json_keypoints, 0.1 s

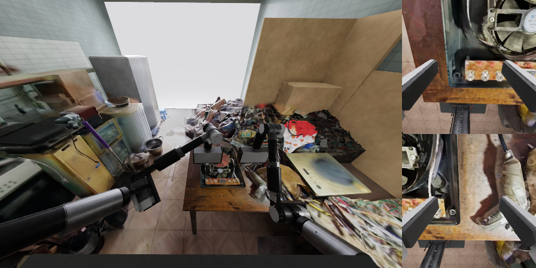R 565 -286 118, 0 0 -100, 2 -100 0, 61. L 558 -38 120, 0 -1 -100, 3 -100 1, 63. Base. Camera 137 1 691, 81 0 -59, 0 -100 1
{"right": {"points": [564.8, -285.8, 238.0, 563.7, -245.6, 117.8, 565.5, -327.0, 118.2]}, "left": {"points": [557.9, -36.7, 239.8, 558.8, -79.6, 120.2, 556.4, 3.8, 119.3]}, "base": [0.0, 0.0, 0.000]}

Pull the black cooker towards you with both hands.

{"right": {"points": [564.6, -285.7, 237.8, 563.5, -245.8, 117.6, 565.4, -326.5, 118.0]}, "left": {"points": [558.0, -36.5, 239.9, 559.0, -78.9, 120.4, 556.6, 3.1, 119.4]}, "base": [9.7, 2.2, -0.001]}
